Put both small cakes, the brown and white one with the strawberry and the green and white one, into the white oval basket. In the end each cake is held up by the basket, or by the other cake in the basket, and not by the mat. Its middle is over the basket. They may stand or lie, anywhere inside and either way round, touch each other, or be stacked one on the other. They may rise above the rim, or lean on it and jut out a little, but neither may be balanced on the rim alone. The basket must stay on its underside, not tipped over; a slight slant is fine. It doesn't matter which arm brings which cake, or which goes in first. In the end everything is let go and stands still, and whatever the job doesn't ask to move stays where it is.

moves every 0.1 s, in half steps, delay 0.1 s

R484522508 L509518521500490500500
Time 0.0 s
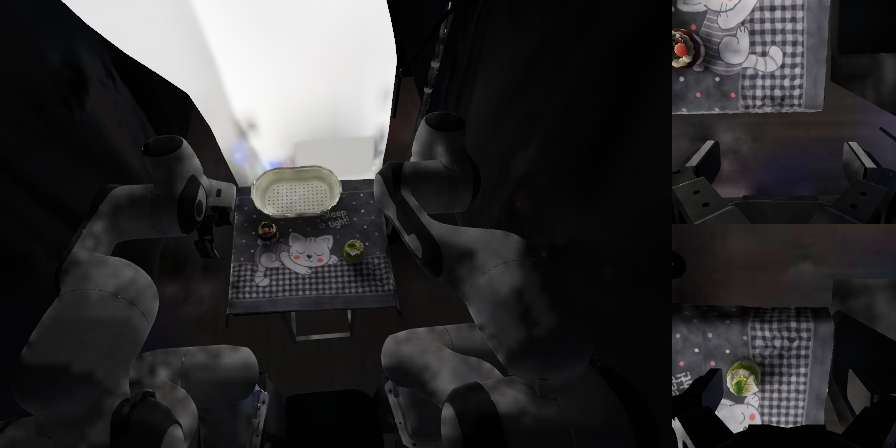C558 R543700376498600500508500400085e554619257 L420704367499600498505498400085e428618248

R464544516 L516536541500478500500
R448566525 L524554561500466500500
R436584529 L528568570497460500500
R437586528 L526568567496462498500
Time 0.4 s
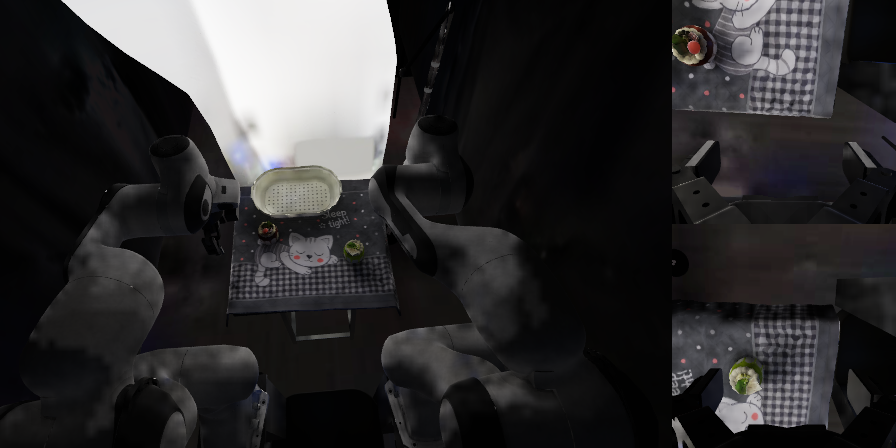C558 R540704378498600501509501400085e554618260 L422707371499600500514501401085e428616253

R439588529 L524568571496460498500
R439588529 L523568572496458498500
R443582528 L522562568496460498500
R442584527 L523566569496458498500
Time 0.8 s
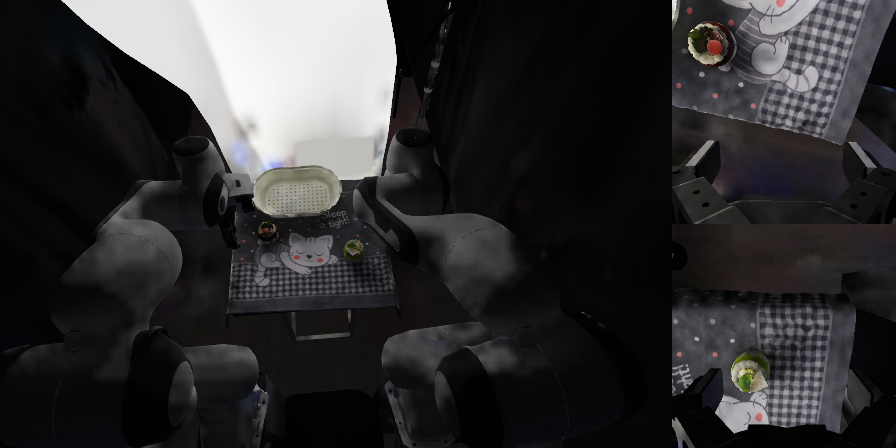C558 R532715382498600501510501400085e552614269 L425717380499600500532500405085e429612267

R442588527497504500500 L524568571499458498500
R445584524 L520566566499460498500
R445590524 L522570565497460497500
R445592524 L522574565497458497500
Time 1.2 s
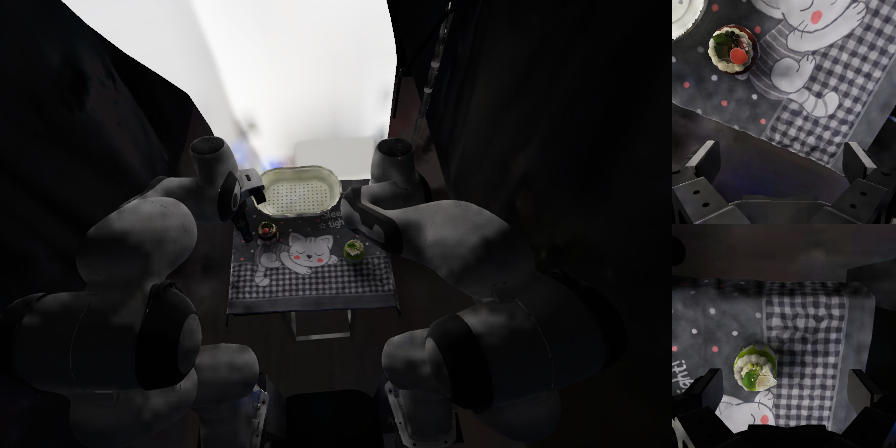C558 R525725385499600501509501400085e550611280 L429725389500600500550500413085e429610281

R448588525 L521570563497460497500
R449592523 L521576563497460500500
R451590525 L518578560497460500500
R452586524 L516576557498462501500
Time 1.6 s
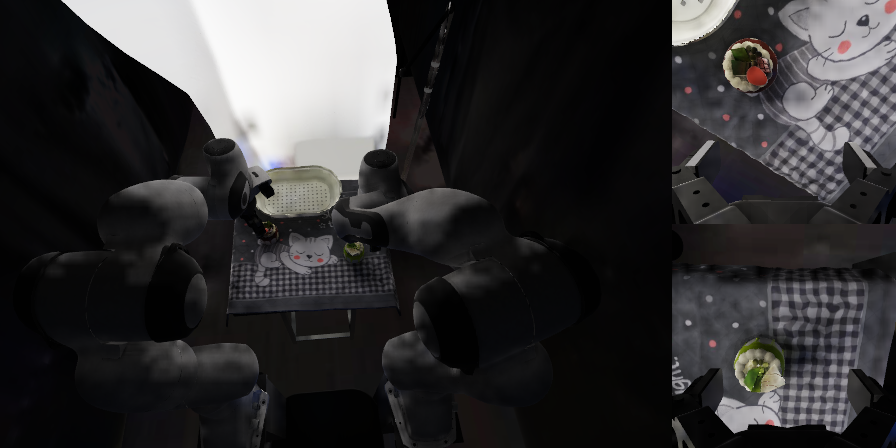C558 R519737387499600501509501400085e547610292 L432735397501600500565499424085e428611294

R462566520 L507558543498472501500
R467558519 L505550537498478501500
R471552518 L502544532498482501500
R475548517 L503540529500486503500
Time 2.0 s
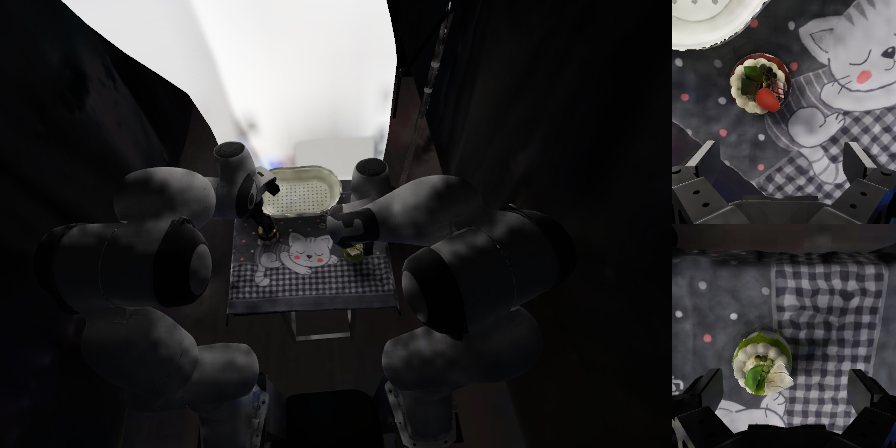C558 R515746389498600500509500400085e545611302 L434743402502600499575498434085e427613305

R479546515 L502538524500488503500
R480540514 L504534520500490503500
R482536512 L502530519498490501500
R483534511 L504526517500492500500
